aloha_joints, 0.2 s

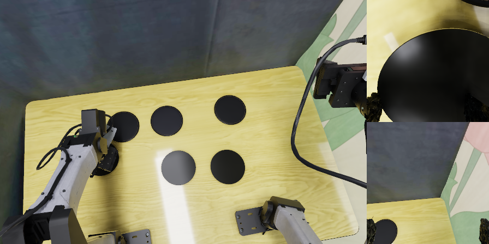R joints -22 62 97 -64 -6 -12, 260 -315 438, 84 -23 -48, -20 -97 12, 93. L joints -3 90 48 -40 -19 24, 276 270 44, 15 32 -94, -42 -84 -35, 74. Camera 67 22 824, 33 -6 -94, -18 -98 0
[-0.057, 1.570, 0.836, -0.701, -0.336, 0.419, 0.79, -0.392, 1.076, 1.699, -1.124, -0.105, -0.206, 0.99]

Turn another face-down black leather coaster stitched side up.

[-0.238, 1.544, 0.748, -0.672, -0.607, 0.195, 0.74, -0.392, 1.076, 1.699, -1.124, -0.105, -0.206, 0.99]
